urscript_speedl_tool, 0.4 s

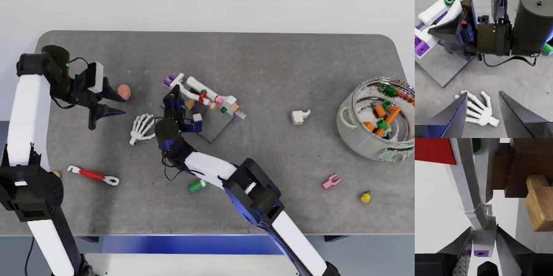R -75 786 532, 10 0 99, 0 100 0, 22. L -213 710 427, 70 71 12, 7 10 -99, 31. Camera 928, 2 90 43, 100 -2 0

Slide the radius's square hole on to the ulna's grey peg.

speedl(in_tool([-0.021, 0.000, 0.004, 0.00, -0.07, 0.00]), a=5) # right
rq_move(255) # right
speedl(in_tool([0.000, 0.000, 0.000, 0.00, 0.00, 0.00]), a=5) # left
rq_move(163) # left
